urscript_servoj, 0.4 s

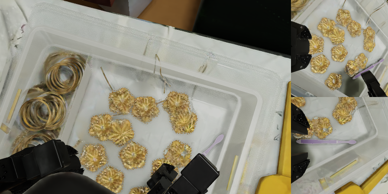R joints 23 -11 41 -113 -52 13 -76, 197 -67 68, 36 -20 -91, -50 -87 0, 38. L joints 44 34 -11 -136 -15 45 -32, 174 163 98, 30 -40 -87, -81 -59 0, 0. Camera 162 5 977, 21 6 -98, 26 -96 0
servoj([0.4057, -0.1963, 0.7213, -1.9660, -0.9161, 0.2266, -1.3346]) # right
rq_move(138) # right
servoj([0.7665, 0.5935, -0.1919, -2.3746, -0.2598, 0.7771, -0.5570]) # left
rq_move(255) # left

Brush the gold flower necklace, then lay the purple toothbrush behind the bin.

servoj([0.3251, -0.1934, 0.7110, -1.8465, -0.9555, 0.1924, -1.2768]) # right
rq_move(172) # right
